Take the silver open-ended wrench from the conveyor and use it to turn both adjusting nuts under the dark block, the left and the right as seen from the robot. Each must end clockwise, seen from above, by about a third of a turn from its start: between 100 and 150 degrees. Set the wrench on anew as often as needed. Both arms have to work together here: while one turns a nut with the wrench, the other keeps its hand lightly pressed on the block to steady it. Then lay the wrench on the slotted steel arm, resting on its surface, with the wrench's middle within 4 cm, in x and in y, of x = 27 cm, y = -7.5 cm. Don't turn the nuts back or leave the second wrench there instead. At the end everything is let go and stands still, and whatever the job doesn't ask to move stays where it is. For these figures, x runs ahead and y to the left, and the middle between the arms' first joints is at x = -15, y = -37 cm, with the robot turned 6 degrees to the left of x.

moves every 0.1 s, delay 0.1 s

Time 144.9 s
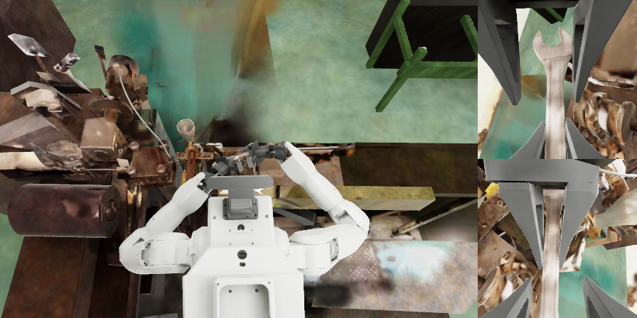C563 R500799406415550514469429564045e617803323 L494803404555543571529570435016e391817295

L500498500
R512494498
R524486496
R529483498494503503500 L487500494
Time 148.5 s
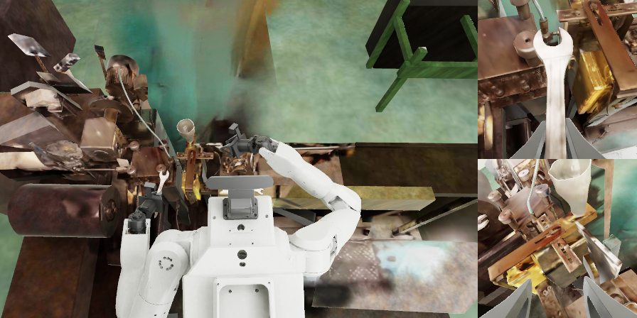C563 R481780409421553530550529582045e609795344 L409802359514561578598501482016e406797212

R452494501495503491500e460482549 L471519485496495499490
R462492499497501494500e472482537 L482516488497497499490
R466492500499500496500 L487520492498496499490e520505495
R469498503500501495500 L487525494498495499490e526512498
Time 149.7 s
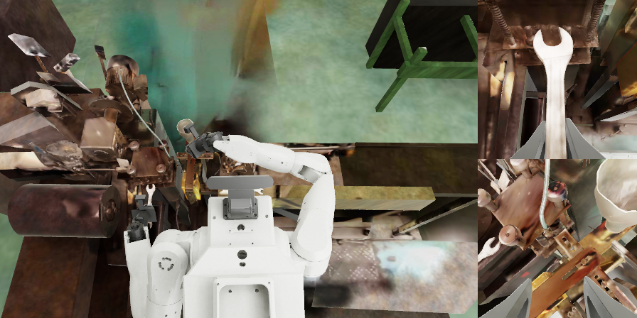C563 R442784406438574527560523576045e577776376 L390829354495566575600501506016e427804211

R466497511504501494500 L504535510500491498490
R470498498501499497500e474474517 L505525506500494497490
R470504492499498497500e476470517 L505518506501493498490e530514512
R470505500501498494500 L507516508501490499490e535515515
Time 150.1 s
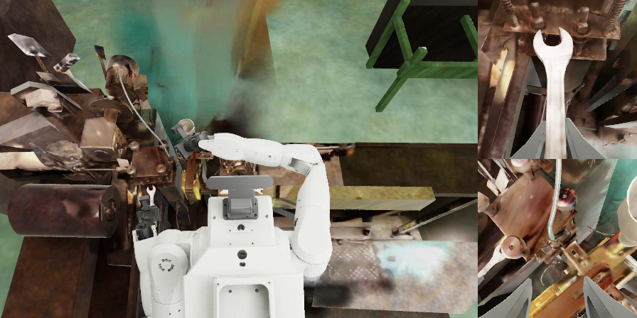C563 R431786406443578527561518577045e566768382 L390840357487567573598500518016e437809216

R465499509503500494500 L511520511501488499490
R471499498501499497500e471473511 L515515508501494497490
R471504492500498496500e472469511 L512510507501493498490
R470505500501499494500 L509509508501489500490
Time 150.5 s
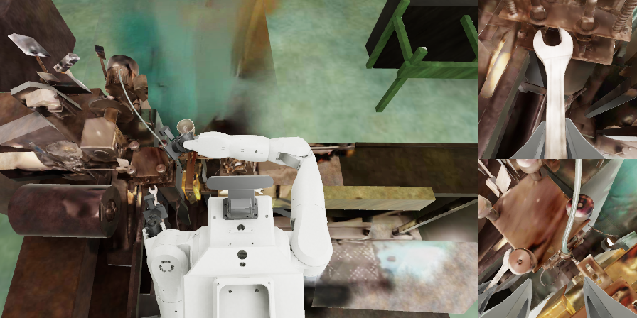C563 R420788406448581527562513578045e554759386 L393846360477566571595500531016e449814221

R464501508503500494500 L515512511501488498490e522507513
R471501497501498497500e469473505 L520510510502494496490e504502504
R472506493500498496500e469469504 L513507509501495498490
R470507500501499494500 L503507506500490502490
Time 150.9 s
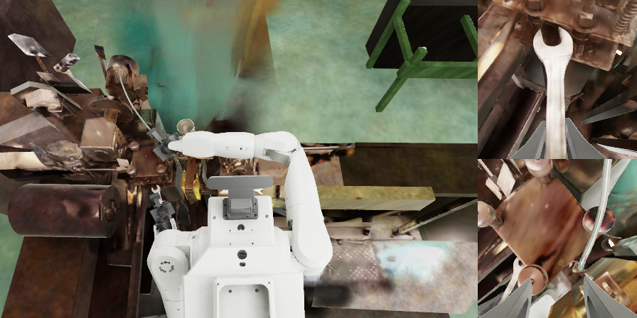C563 R409791405454585527561509578045e541751387 L398850363468566568590498544016e457816226

R465505508502501494500 L515512510501488499490e519506513
R472505496500499496500 L521509511502494496490e502503505
R474512492499499496500e468492494 L513506508502497498490
R474520496499500494500e463495491 L499503504501493502490
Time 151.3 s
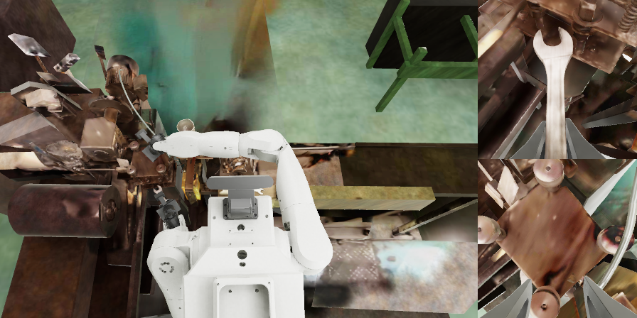C563 R396795405460588526561505579045e525746385 L401853365458566563582498557016e461818230

R472521505500501492500 L508507507501493500490e498504506
R477511498500499496500 L514506508501497497490e485502500
R486519493498500497500 L508502506
R496529495497501497500 L494498500
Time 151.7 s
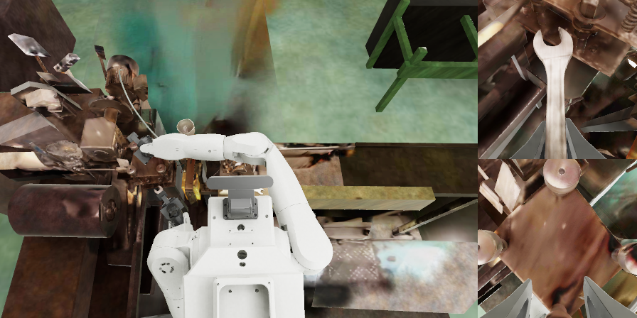C563 R387800405466590527562500578045e514746382 L403855367454566560578497563016e459819230

R501535502497503496500 Le476499493
R500528500497502496500e490523490 L504500501e471498492
R498516499498501498500e493519492 L503500502
R495513494498500499500 L495499499
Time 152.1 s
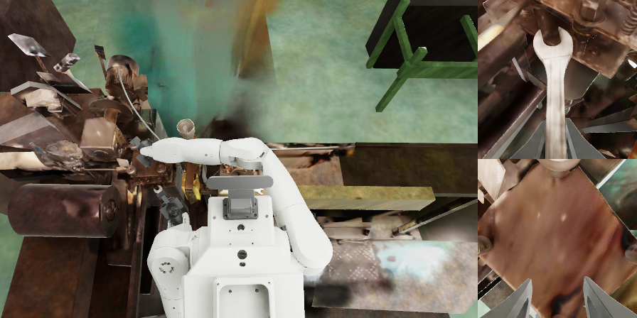C563 R389811408472593526565498576045e511751379 L403855367455566560578497562016e453819229

R497513494 Le483498496
R498511498499501499500 L504501501e478498495
R501511499e498528490
R500514497497501499500 L497500499
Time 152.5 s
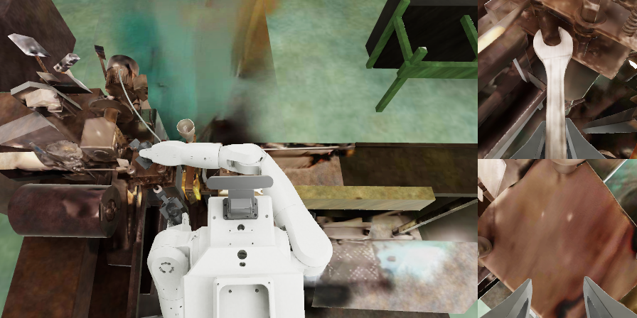C563 R388814407473593525566499575045e510759376 L403855368455565561579497562016e449819228

R501515496498501498500 L499501498
R502512498499501500500 L502501499
R500505499
Le492499499
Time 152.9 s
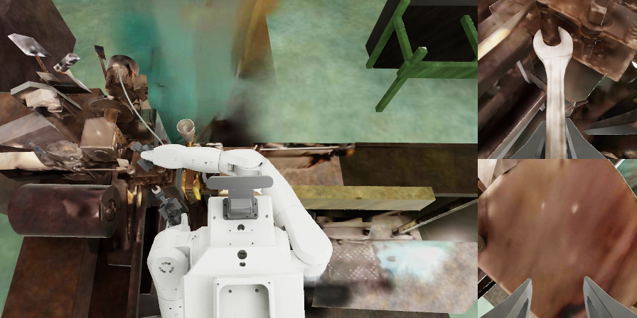C563 R389819405474594523566500575045e509765374 L402855367454566560578497563016e448818228

Le493499499
hold
hold
hold
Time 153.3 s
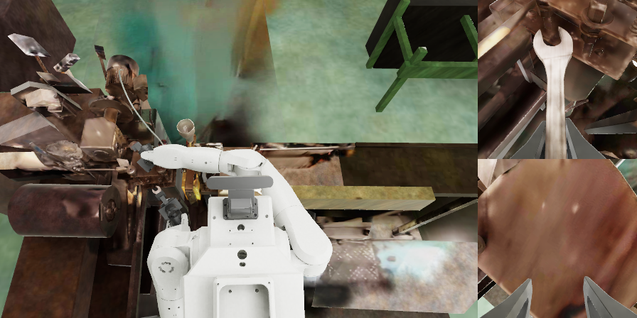C563 R389819405474594523566500575045e509765374 L403855367454566560578498563016e446818228

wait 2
R500503501 L499499503
R500506500 L497499505500500498490
R501506500e500495502 L496499505
R500507499e500497501 L494498505500499499490
R501507500 L495499505500499498490
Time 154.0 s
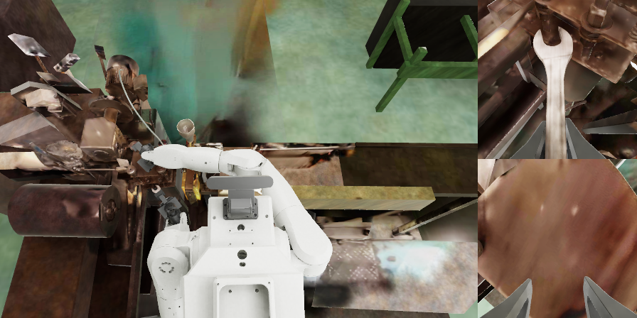C563 R389821405473594523566500575045e510765374 L402855368455566560578496563016e446819229

R500504501 L496499505
R500507498 L495499506499499499490e493504507
R500510497 L495499506499499498490e492504508
R500508498 L496499506
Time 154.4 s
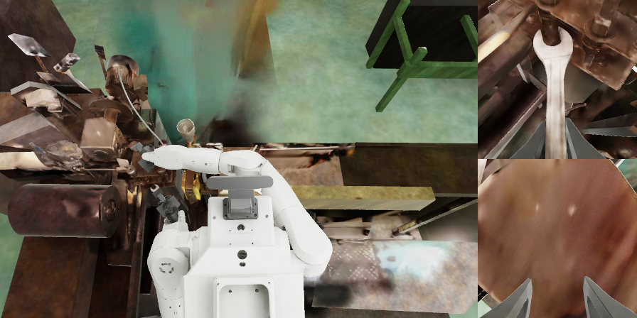C563 R389822406473593524566499575045e510767373 L400854369456568559576494564016e446820231

R500508498 L496498504
R500509498
R500500500500500500500 L500500500
R500500500
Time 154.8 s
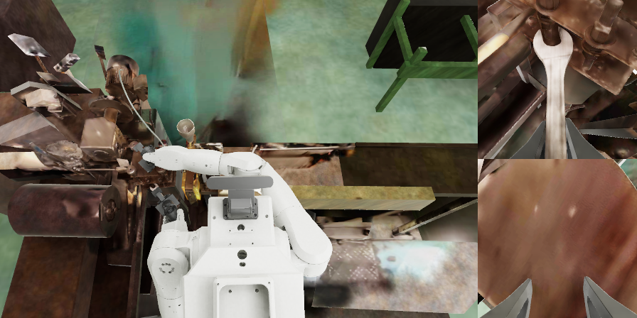C563 R388823407472593524566500575045e509769372 L400854371456568559576493564016e444821232

hold
hold
R500504499
R500507499
R500507499e501494503
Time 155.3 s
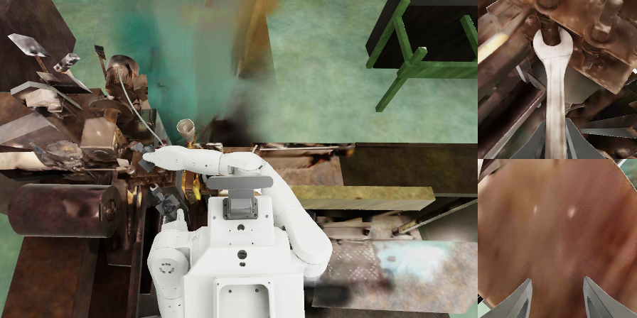C563 R388824407472593524566500575045e509769372 L400854371456568559576494564016e444821232

R501506498e501493503
R501504498
R501503497
R501505497e500497502
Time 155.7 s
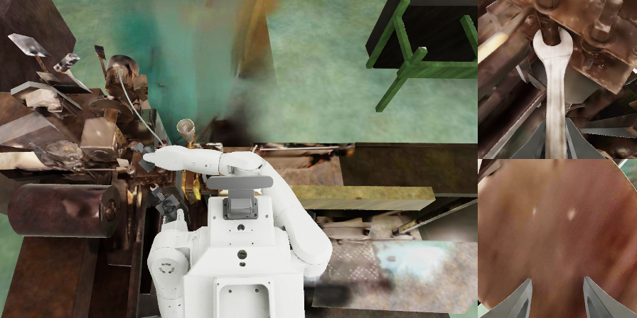C563 R388824407472593525566500575045e509768372 L400854371456568559576494564016e444821232

R501504498e501494503
R501503498
R500503497
R500503497e501497502
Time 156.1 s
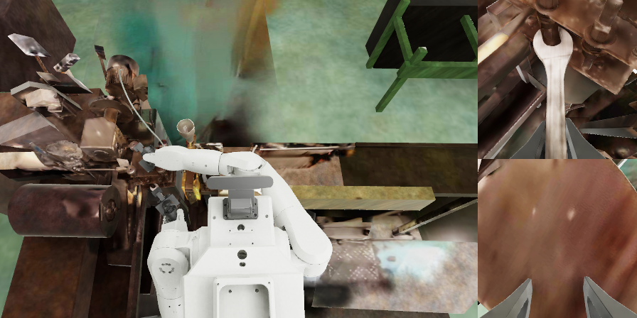C563 R388824407472593525566500575045e509768372 L400854371456568559576494564016e444821232

R500503497e501494503
R500505498
R500508497
R500510498e501501500
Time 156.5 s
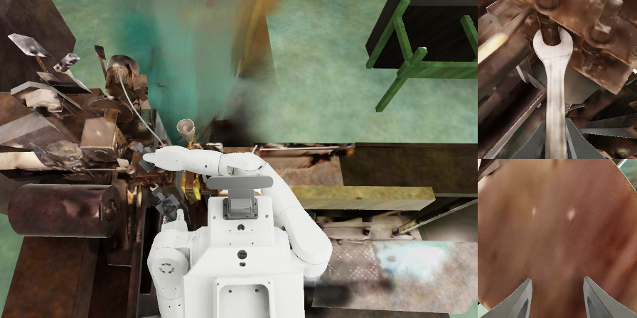C563 R388824408472593525566500575045e509769372 L400854371456568559576494564016e444821232

R500511497e500502499
R500500500500500500500
hold
hold
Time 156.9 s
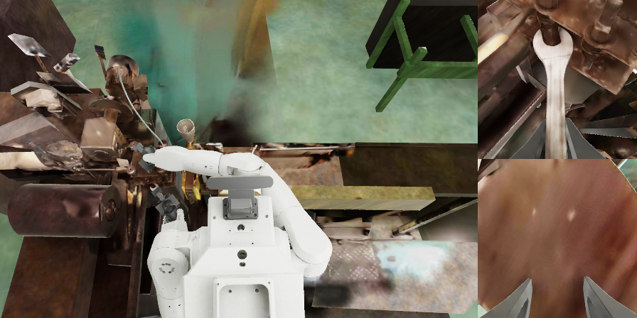C563 R388825408472592526566499575045e509770371 L400854371456568559576494564016e444821232

hold
R500504499
R500507500
R500508500e501497502
R500508499e501497502
R500507500
R500507499
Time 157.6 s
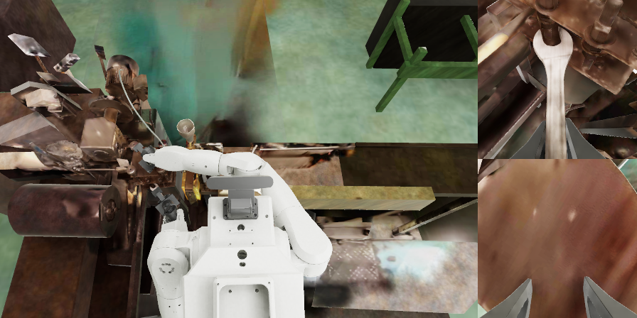C563 R388824408472592526565499576045e509769372 L400854371456568559576494564016e444821232

R500507499e501499501
R501508499e501497502
R501507500
R501507500
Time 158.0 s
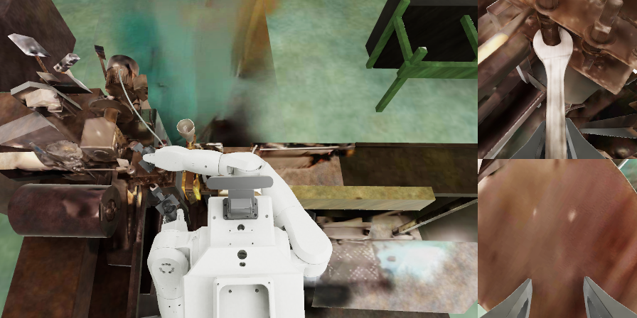C563 R388825408472592526566499576045e509769372 L400854371456568559576494564016e444821232

R500507499e500500500
R500507499e501498501
R501507500
R501507499
R500507499e501499501
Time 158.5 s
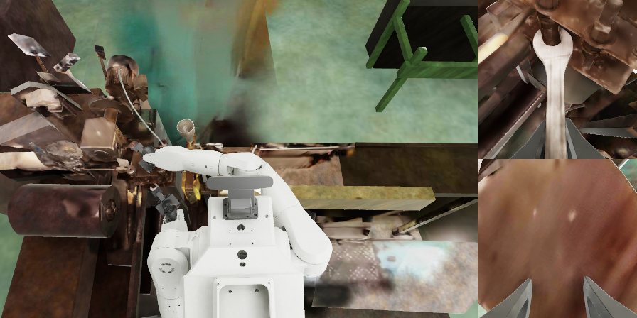C563 R388825408472592526566499576045e509769372 L400854371456568559576494564016e444821232

R500507499e501498501
R500507499
R501507500
R501507499e501498501
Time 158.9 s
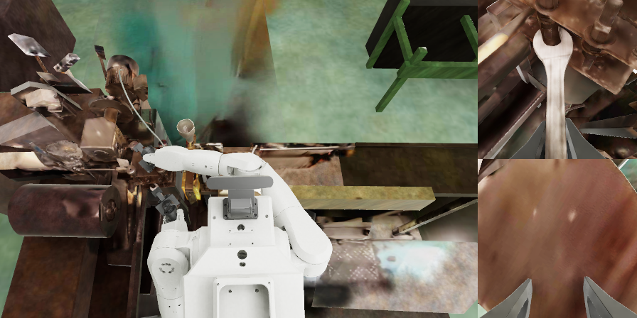C563 R388825408472592526566499576045e509769372 L400854371456568559576494564016e444821232

R500507499e501497502
R500507500
R501507499
R501508499e501499501
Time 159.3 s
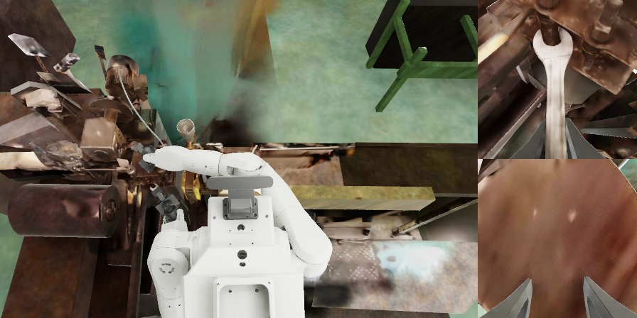C563 R388825408472592526566499576045e509769372 L400854371456568559576494564016e444821232

R501508499e501497502
R500507499
R501507500
R501508499e501499501
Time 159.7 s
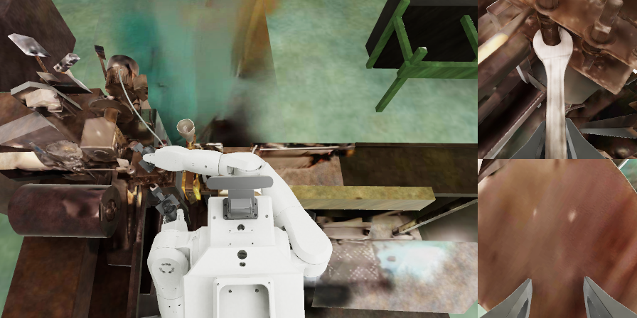C563 R388825408472592526565499576045e509769372 L400854371456568559576494564016e444821232

R501507499e501497502
R501507500
R501507499
R501508499e501500500
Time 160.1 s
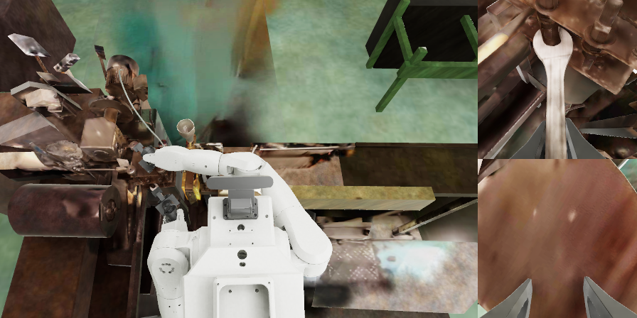C563 R388825408472592526566499575045e509769372 L400854371456568559576494564016e444821232

R501508499e501498501
R501507500
R501507499
R501507499e501500500
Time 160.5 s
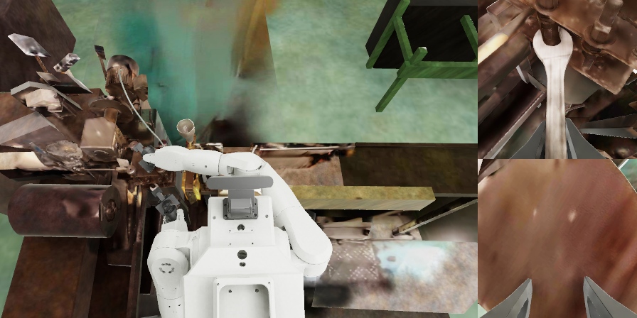C563 R388825408472592526566499576045e509769372 L400854371456568559576494564016e444821232

R501507499e501498501
R501507499
R501507499
R501507499
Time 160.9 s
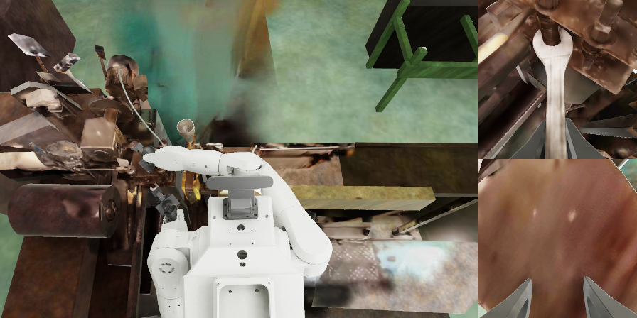C563 R388825408472592526566499575045e509769372 L400854371456568559576494564016e444821232

R501507499
R501508499e501499501
R501507499e501498501
R501507499
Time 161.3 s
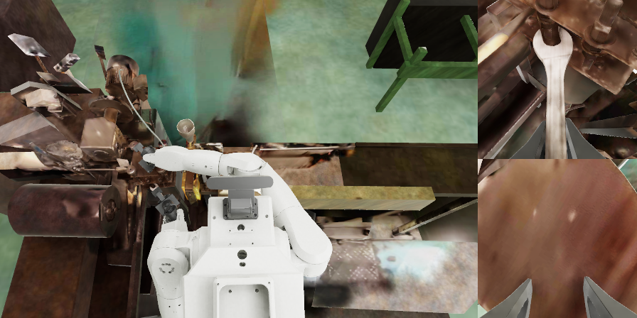C563 R388825408472592526566499575045e509769372 L400854371456568559576494564016e444821232

R501507499
R501507499e501500500
R501508499e501499501
R501507499e501498501
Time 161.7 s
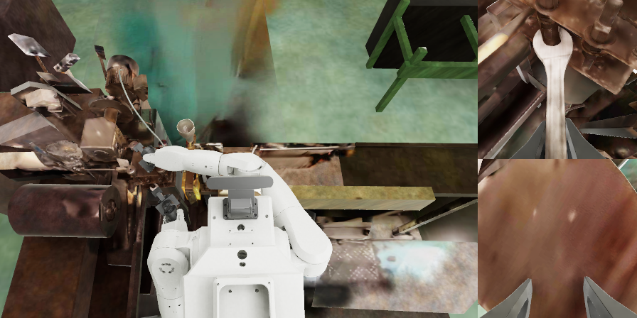C563 R388825408472592526566499575045e509769372 L400854371456568559576494564016e444821232

R501507499 L498500502
R501507499 L495500503
R501507499 L494500503499500501490
R501508499 L493501503
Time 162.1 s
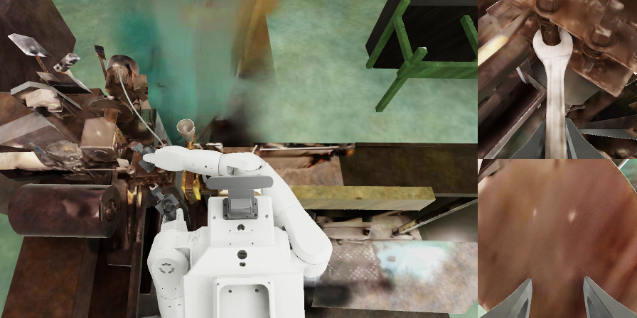C563 R388825408472592526566499575045e509769372 L399853371456568559576494564016e444821233

R501507499 L494501504
R501507499 L494501504
R501507499 L494501504
R501507499 L494501505
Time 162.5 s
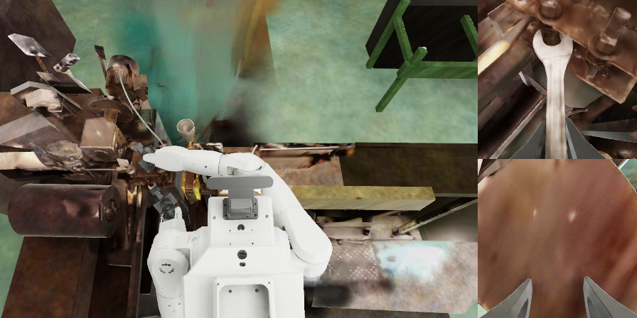C563 R388825408472592526566499576045e509770371 L397854373456568558577495564016e442822235

R501507499 L494501504
R501507499 L494500504
R501507499 L494500504
R501507499 L494501504
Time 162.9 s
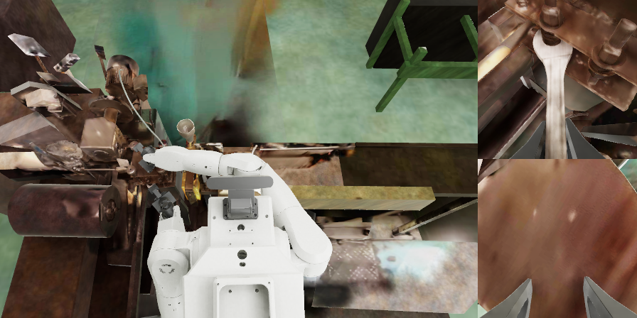C563 R388825408472592526566499575045e509770371 L395854374456569558577495564016e441823237

R501507499 L495501503
R501507499 L496499503
R501507499 L496498503
R501507499 L496498503
R501507499 L496499503
R501507499 L496499503
R501507499 L495499503
R501507499 L496499503
R501507499 L492500500497506504490
R501507499 L489501497494512506490
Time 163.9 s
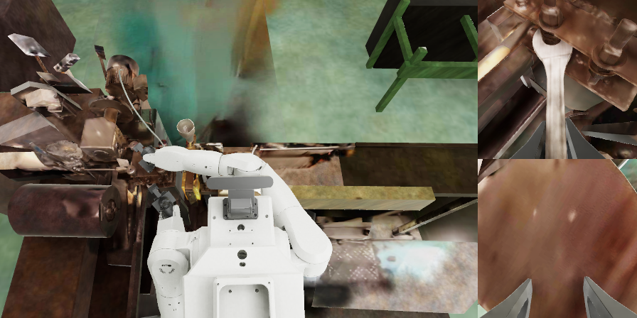C563 R388825408472592526566499575045e509770371 L395854374457570557578497562016e437822236

R501508499 L484499495495517506490
R501507499 L482497495497518505490
R501507499 L481498495498519505490e425468482
R501507499 L480497496499519505490e422462484
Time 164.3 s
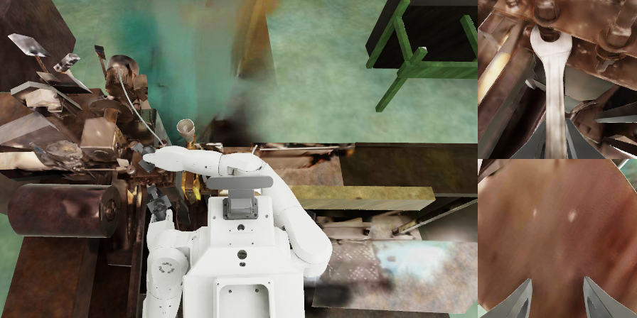C563 R388825408472592526566499575045e509770371 L391855371466572561589504545017e422817230

R501507499 L479496497500521504490e422456487
R501507499 L477496497500523504490e423451489
R501507499 L475495498500525504490e426449493
R501507499 L475495499500526505490e432449496
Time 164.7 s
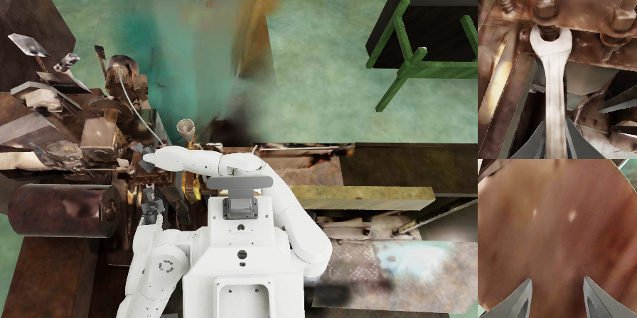C563 R388825408472592526566499575045e509770371 L386855369478572566596506526017e401805225

R501507499 L474495500500526505490e440452500
R501507499 L475495502501525505490e450458504
R501507499 L477495503501523505490e460466507
R501507499 L479495505501520504490
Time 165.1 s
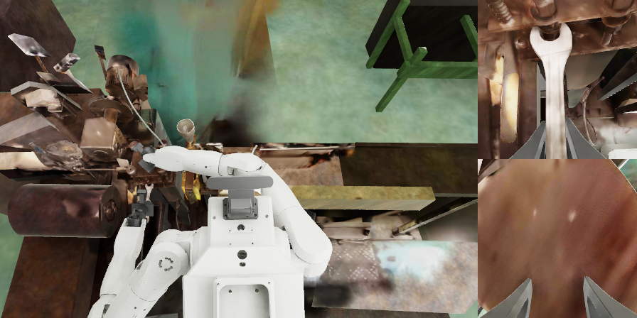C563 R388825408472592526566499575045e509770371 L377855367500572569599509490017e380789225

R501507499 L482495506502519503490
R501507499 L481495507502519503490e484490510
R501507499 L482494508502519504490e492499511
R501507499 L484494510503517502490
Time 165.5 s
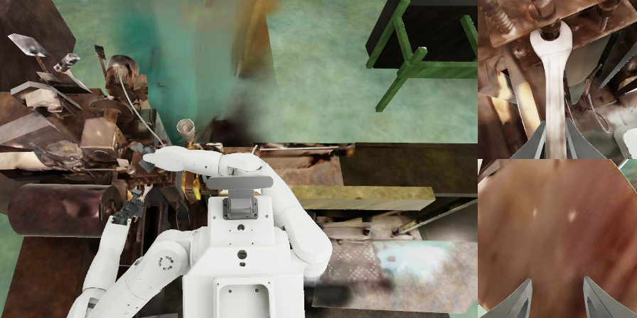C563 R388825408472592526566499575045e509770371 L370855368516573567592513464017e371781229

R501507499 L490495507503510501490
R501507499 L494495505502504501490e498501504
R501507499 L502496502501496495490e516518496
R501508499 L506498500499491488490
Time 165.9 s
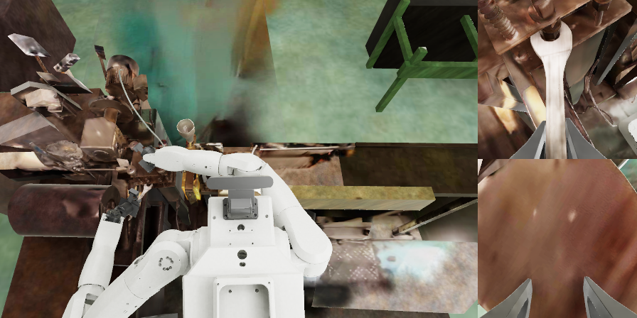C563 R388825408472592526566499575045e509770371 L368855369522573565589513456017e370781231

R501507499 L509499497500486487490
R501507499 L510500495500484490490e544535485
R501508499 L513500489500482494490e557538478
R501507499 L516500484501479496490e568538474
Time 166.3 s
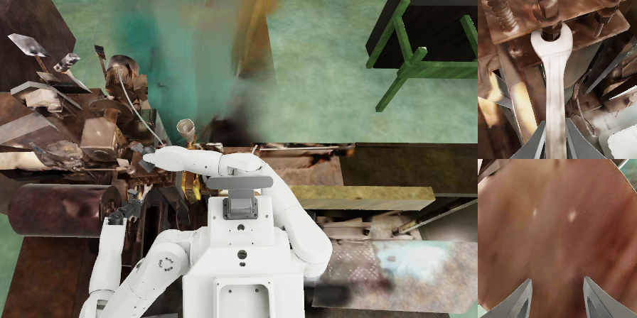C563 R388825408472592526566499575045e509770371 L372855367520571568596499472017e383792226

R501507499 L521500481501477497490e575535472
R501508499 L524500480501475498490e582534474
R501507499 L529500483501473499490e589535480
R501507499 L532500486501472499490e595536487
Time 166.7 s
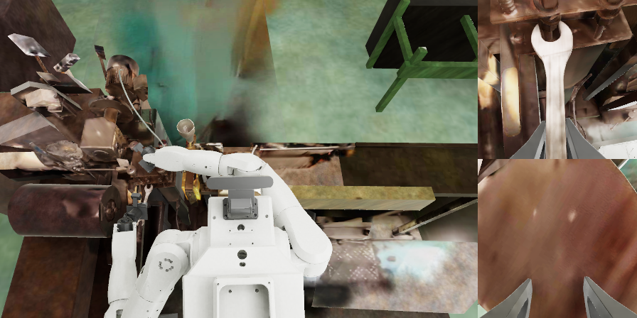C563 R388825408472592526566499575045e509770371 L377855363507570571600498491017e400801221

R501507499 L537499491501471498490e600537495
R501507499 L539499495501470498490e605536503
R501507499 L541498501501469498490e608535512
R501507499 L541498504501468498490e609533520
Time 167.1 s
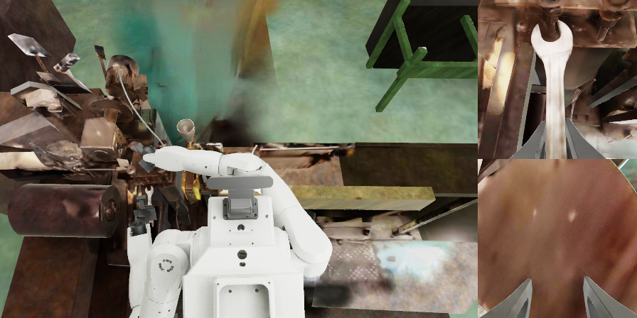C563 R388825408472592526566499575045e509770371 L384855361491569571599499514017e421809219

R501507499 L542497509501467498490e607530527
R501507499 L542497512501467498490e599526532
R501508499 L535496511501474498490e573519526
R501507499 L531496513501478498490e558515526
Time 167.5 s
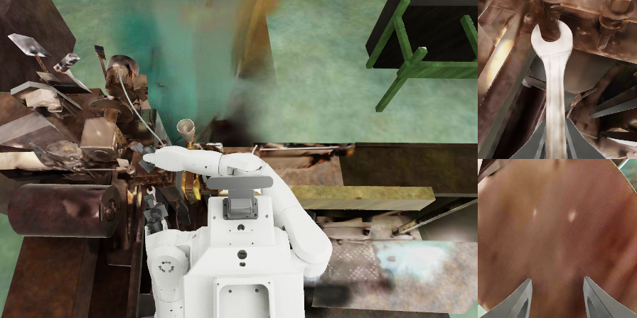C563 R388825408472592526566499575045e509770371 L392856363471569566591500541017e443816225

R501507499 L525496513501483498490e540511522
R501507499 L516498511501489498490
R501507499 L506498507501493500490
R501507499 L501500503500495501490e493502501
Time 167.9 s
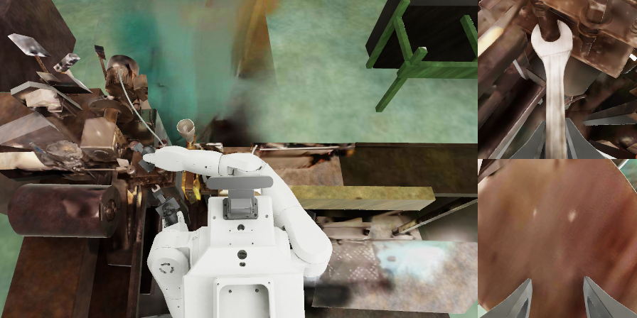C563 R388825408472592526566499575045e509770371 L400854367457569558580498561017e457820233

R501507499 L502501504e478501498
R501507499 L498500506500500500490
R501507499 L492499502
R501507499 L496500503e478501499
